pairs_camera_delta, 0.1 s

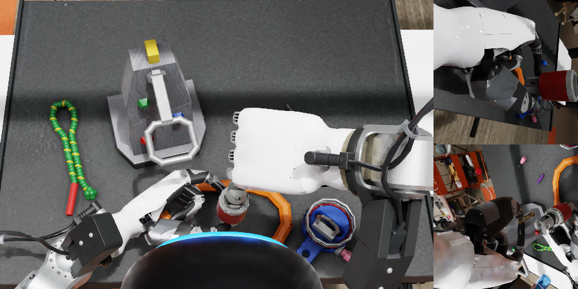R 55 33 685, -2 16 99, -99 -10 0, 5, tips 5 91 178, -5 113 175, -14 82 116, -32 84 115, -51 89 116. L 14 88 789, 99 15 -4, -15 86 -48, 27, tips -3 -76 183, -12 -122 179, -21 -81 116, -38 -83 114, -56 -87 113. Camera 861, 3 -42 -91

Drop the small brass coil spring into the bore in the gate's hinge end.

R: position x=-11 y=-1 z=-4 rotation rx=-0.4 ry=-1.4 rz=-0.5 grip=-5 thumb thumb_x=+0 thumb_y=+0 thumb_z=+0 index index_x=+0 index_y=+0 index_z=+0 middle middle_x=+0 middle_y=+0 middle_z=+0 | L: rotation rx=-0.1 ry=+0.0 rz=+0.0 grip=-27 thumb thumb_x=+0 thumb_y=+1 thumb_z=+0 index index_x=+0 index_y=+0 index_z=+0
